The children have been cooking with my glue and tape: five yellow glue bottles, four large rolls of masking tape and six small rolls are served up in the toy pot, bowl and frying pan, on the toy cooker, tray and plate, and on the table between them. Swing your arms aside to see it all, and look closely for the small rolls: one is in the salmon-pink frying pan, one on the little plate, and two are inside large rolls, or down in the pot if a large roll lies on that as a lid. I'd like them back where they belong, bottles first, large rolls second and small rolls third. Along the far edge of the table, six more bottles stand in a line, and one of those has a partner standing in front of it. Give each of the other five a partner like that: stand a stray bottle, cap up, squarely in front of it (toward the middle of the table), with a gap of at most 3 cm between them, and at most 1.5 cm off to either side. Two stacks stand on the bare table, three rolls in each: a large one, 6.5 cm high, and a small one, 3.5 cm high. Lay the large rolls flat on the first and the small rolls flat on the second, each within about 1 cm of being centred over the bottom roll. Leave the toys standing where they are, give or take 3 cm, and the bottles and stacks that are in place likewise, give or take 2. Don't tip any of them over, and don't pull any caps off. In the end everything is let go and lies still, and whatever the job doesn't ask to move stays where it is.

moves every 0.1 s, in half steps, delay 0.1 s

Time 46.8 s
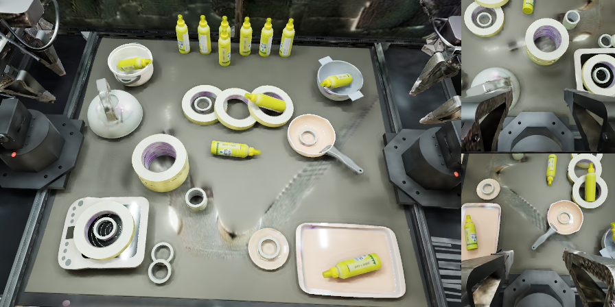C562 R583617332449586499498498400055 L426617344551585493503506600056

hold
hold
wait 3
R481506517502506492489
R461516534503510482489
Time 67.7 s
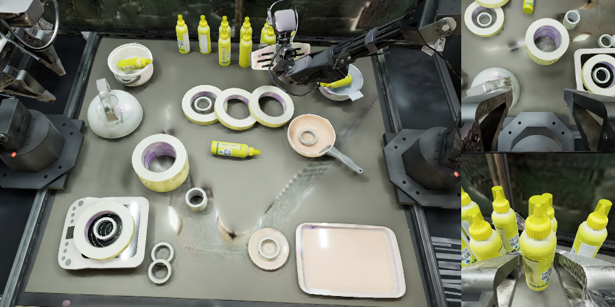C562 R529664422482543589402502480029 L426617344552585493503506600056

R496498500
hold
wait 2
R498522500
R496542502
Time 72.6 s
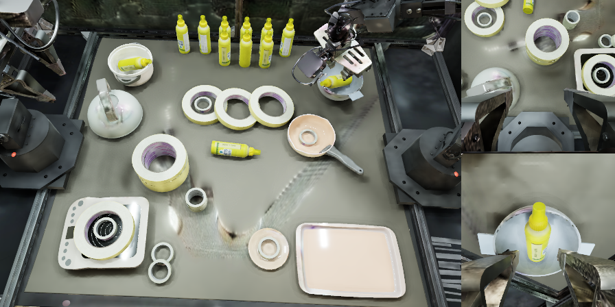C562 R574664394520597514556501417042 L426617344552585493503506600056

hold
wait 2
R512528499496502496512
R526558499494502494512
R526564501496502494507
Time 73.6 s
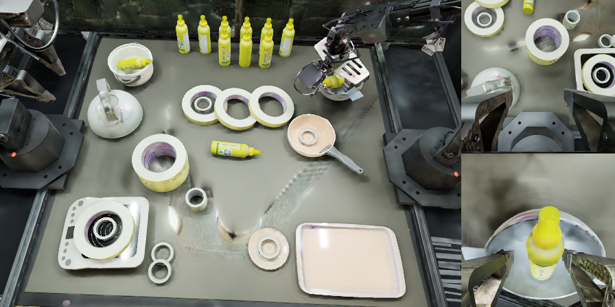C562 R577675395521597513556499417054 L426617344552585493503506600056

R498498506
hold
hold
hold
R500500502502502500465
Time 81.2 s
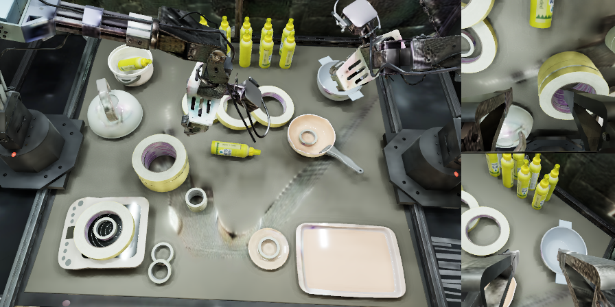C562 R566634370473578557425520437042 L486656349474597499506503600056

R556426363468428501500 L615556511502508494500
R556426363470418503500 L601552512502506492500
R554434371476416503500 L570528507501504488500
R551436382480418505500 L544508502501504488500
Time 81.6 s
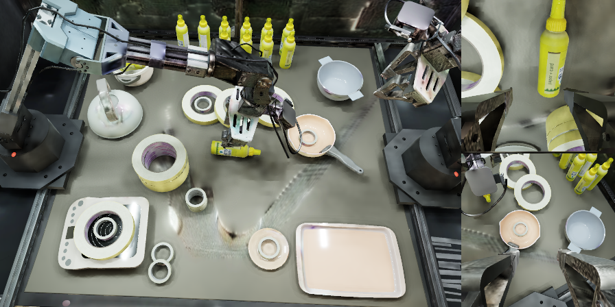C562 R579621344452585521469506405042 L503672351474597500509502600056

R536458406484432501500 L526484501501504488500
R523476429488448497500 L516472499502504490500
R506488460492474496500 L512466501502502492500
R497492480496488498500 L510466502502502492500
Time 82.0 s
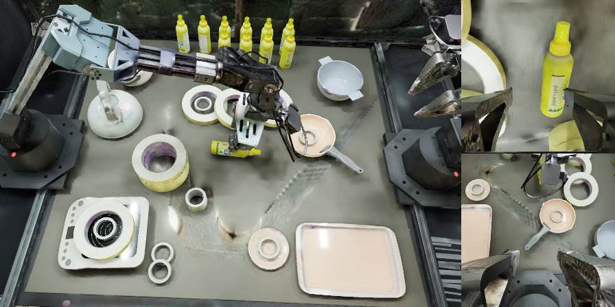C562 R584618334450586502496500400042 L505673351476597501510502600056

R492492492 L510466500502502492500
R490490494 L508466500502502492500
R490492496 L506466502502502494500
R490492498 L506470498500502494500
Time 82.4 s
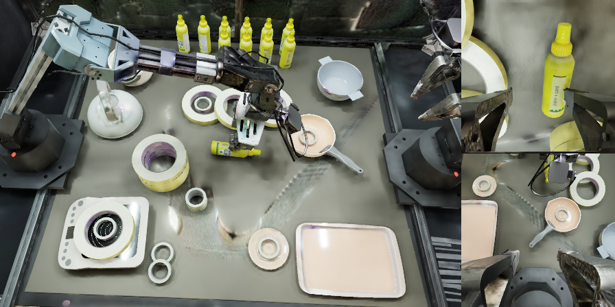C562 R584617333450586501498500400042 L505671351477597501510501599056

R490494496 L506478498
R492498500 L504488498
R496500500 L502494498
L502496498
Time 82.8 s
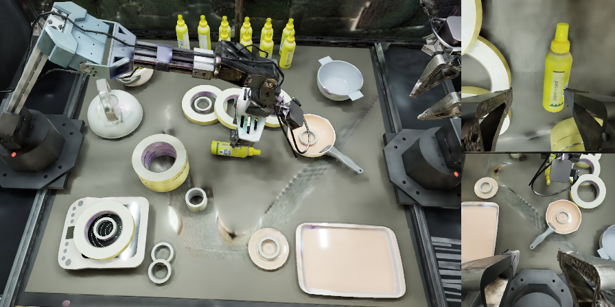C562 R583617333450586500499500400042 L506669351479598501510501599056

L500498496
hold
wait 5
L487526479
L478550455500502504500
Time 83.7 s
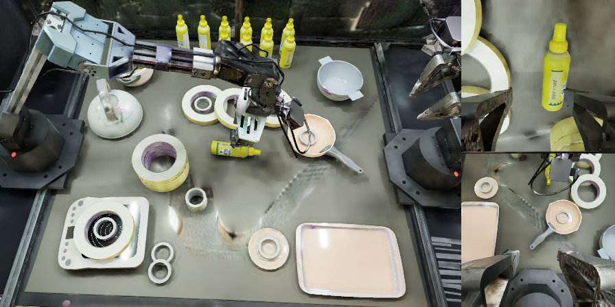C562 R583617333450586500499500400042 L505671350479598502511501599056

L478560459
L481558473500498504500
L492542496500496500500
L500528506500494498500
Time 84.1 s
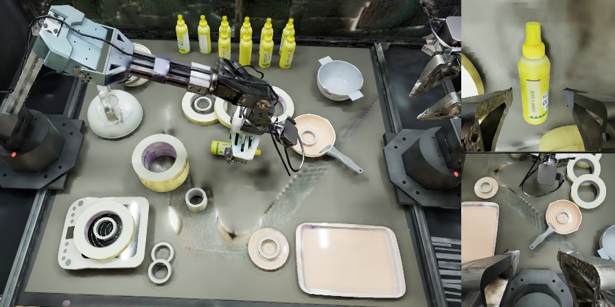C562 R583617333450586500499500400042 L503677344479598502513501599056

L500518508
L498514506
L494514508
L494512508
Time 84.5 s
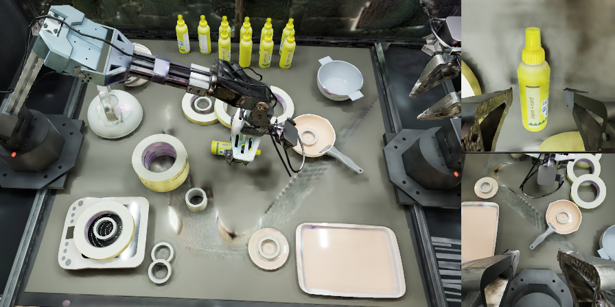C562 R583617333450586500499500400042 L504678345481598501512501599056

L496512508
L496512506
L494512506
L496510504
L498508502
L496508500
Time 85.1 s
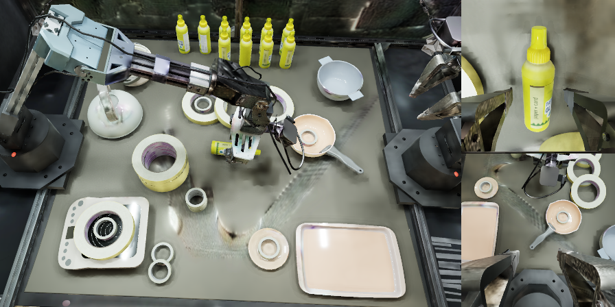C562 R583617333450586500499500400042 L503679345480598501511501599056

L498506500
L498504500
hold
hold
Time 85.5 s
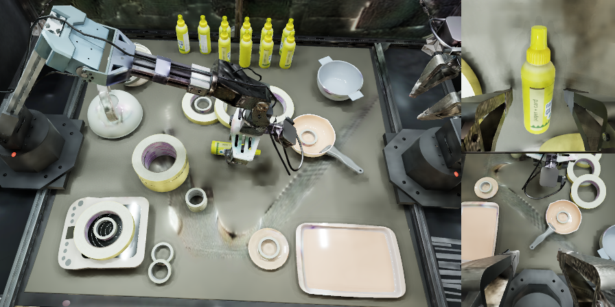C562 R583617333450586500499500400042 L503679345480598501511501599056

hold
hold
L500500498500502500464
L500500500500500500464
L502498500500500500477
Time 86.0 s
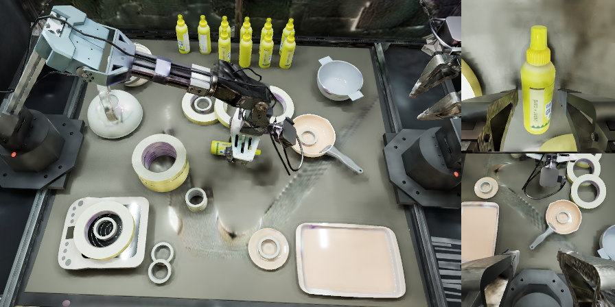C562 R583617333450586500499500400042 L503679345480598501511501599030

L500500500500500500490
L500500500500500500491
L502498500500500500492
L500500500500500500492
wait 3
L500498500
L508462500502500496490
L512428499502500494490
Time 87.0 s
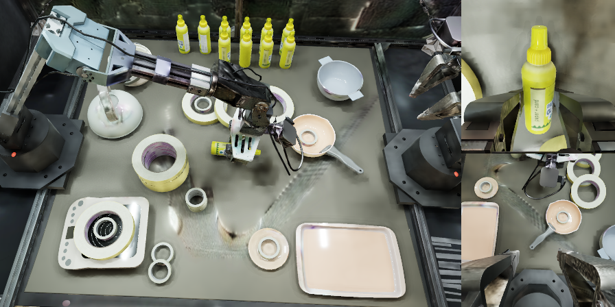C562 R583617333450586500499500400042 L503678345479598501511501599028

L501418522518484491490
L490416544536468490490
L479428577559448485490
L472436597573436479490
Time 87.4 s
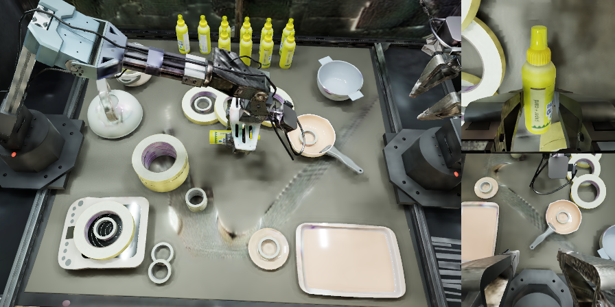C562 R583617333450586500499500400042 L501669353479597516490482598028

L473446615583434468490
L473450623586436462490
L470458633590440454490
L468462642592446448490
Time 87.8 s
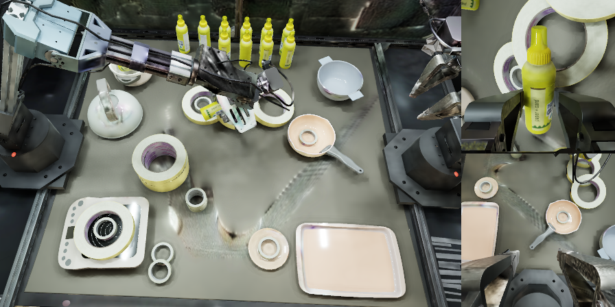C562 R583617333450586500499500400042 L495664374481581555444445562027

L466468648589456440490
L465470652589464434490
L463482656581476426490
L463494656575486425490
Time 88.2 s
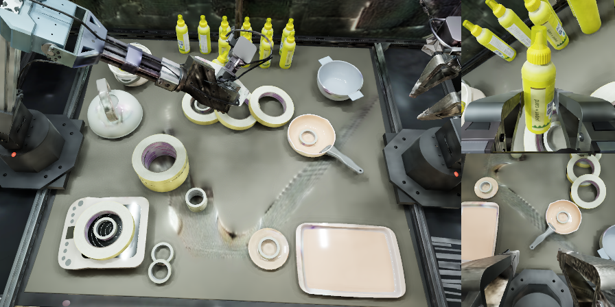C562 R583617333450586500499500400042 L489661400489549587411456513028

L466504638557496431490
L471512619541504440490
L489514575526508457490
L504510544517510469490
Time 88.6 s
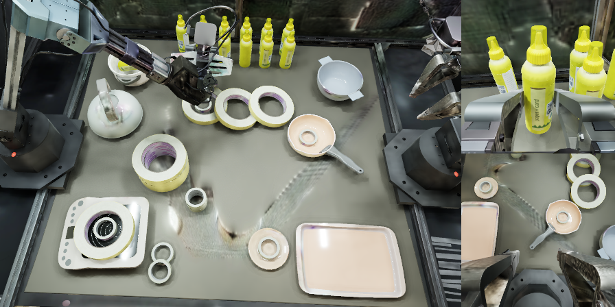C562 R583617333450586501499500400042 L483663423501524597400498502028

L511504514509508486490
L506502502504506496490
hold
hold
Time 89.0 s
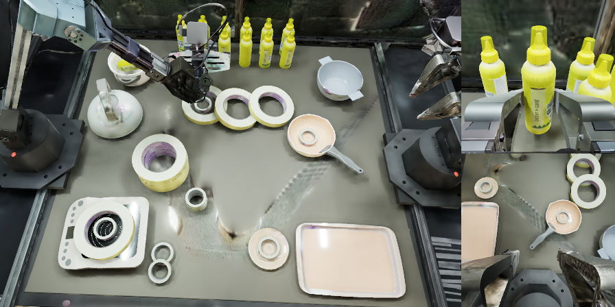C562 R583617333450586501499500400042 L485663424505522598400502504028

hold
hold
hold
hold
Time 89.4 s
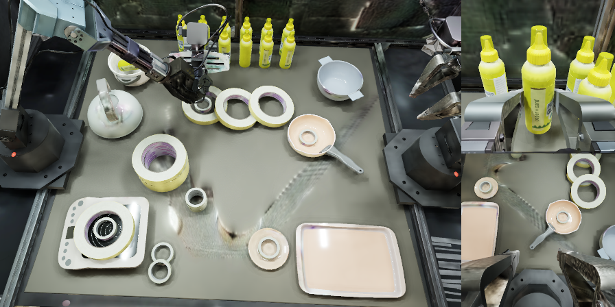C562 R583617333450586501499500400042 L485663424505521598400502505028

hold
hold
L500522502
L502542504
L500534504
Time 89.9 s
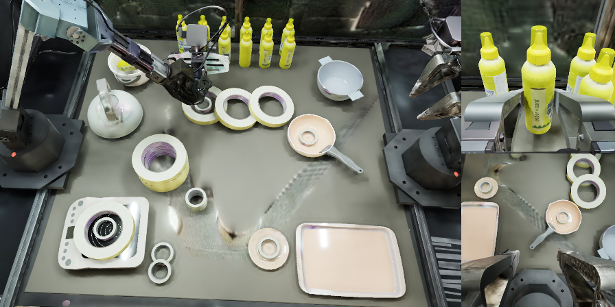C562 R583617333450586501499500400042 L484667424506521598400501505028

L504516500
L504500502
L506496502
L504498504
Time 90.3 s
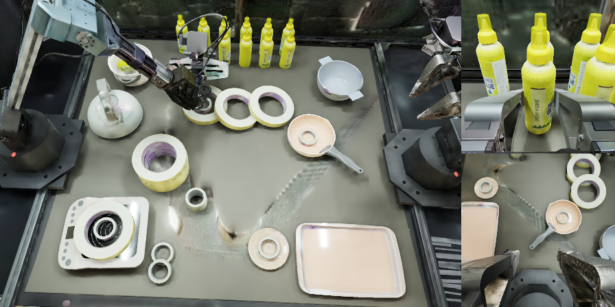C562 R583617333450586501499500400042 L484669424506521598400501505028

L506496502
L504498502
hold
hold
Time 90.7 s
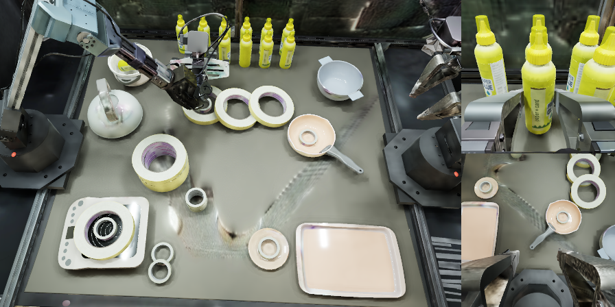C562 R583617333450586501499500400042 L485669424506521598400501505028

hold
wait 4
L500500500502500500518
L500500500500500500518
L500498500500500500512
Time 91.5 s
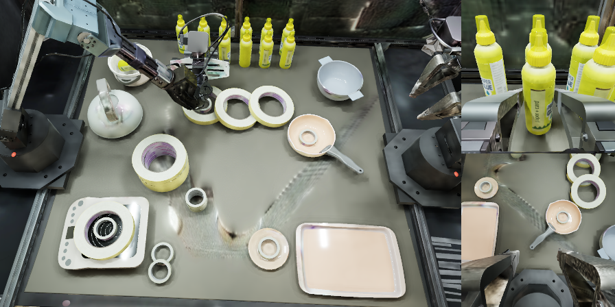C562 R583617333450586501499500400042 L485668424505521598400502505043

hold
hold
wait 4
L499480470500502498500
L499462438
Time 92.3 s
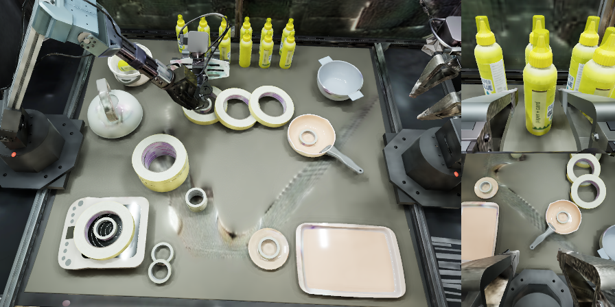C562 R583617333450586501499500400042 L484668424505521598400502505043

L484436415492492490500
L470424407481480487500
L431418435455454474500
L400422460432434465500
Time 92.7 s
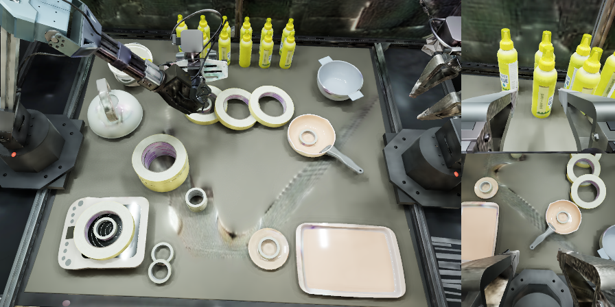C562 R583617333450586501499500400042 L479657409496532595401509492043

L383442479416426456500
L381468487410428452500
L379496491410428448500
L384514493412428446500
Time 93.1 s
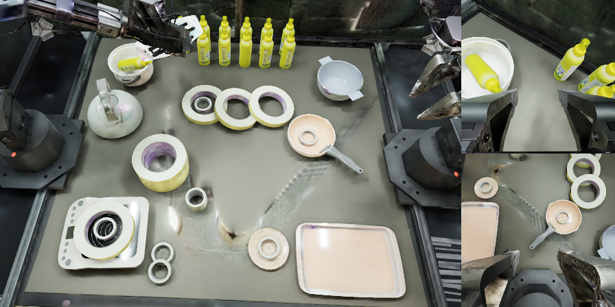C562 R583617333450586501499500400042 L455650407476583550423515438043

L398530497424430445500
L410542498434432447500
L444550498452450460500
L472556501467466473500
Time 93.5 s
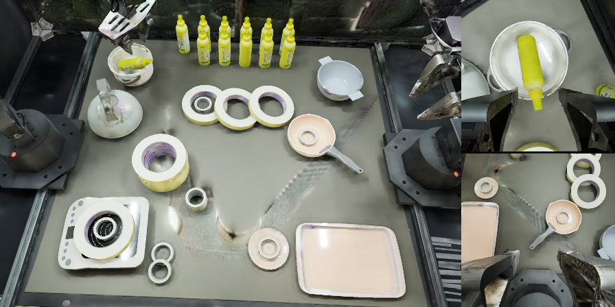C562 R583617333450586501499500400042 L440656408491599510455505411043

L494540496483484487500
L498528494492494496500
L500518492
L500516494
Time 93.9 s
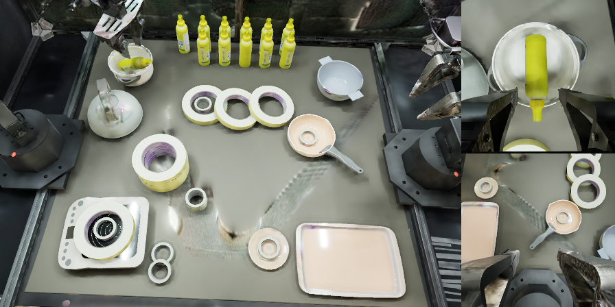C562 R583617333450586501499500400042 L439659409495600506460504409043

L500514494
L498514494
L500510496
L500506498
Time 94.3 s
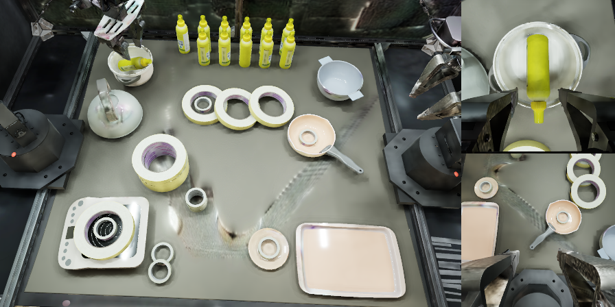C562 R583617333450586501499500400042 L439660408495600505460502408043

hold
hold
hold
L492532494496500502500
L487562487494500504500
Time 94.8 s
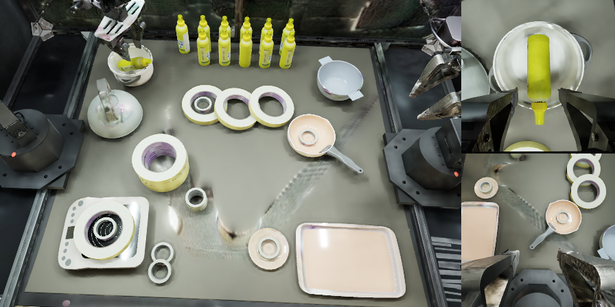C562 R583617333450586501499500400042 L439662408494600504459501409043

L490564490
L494552496
L500526506502500498500
L507508512506498496500
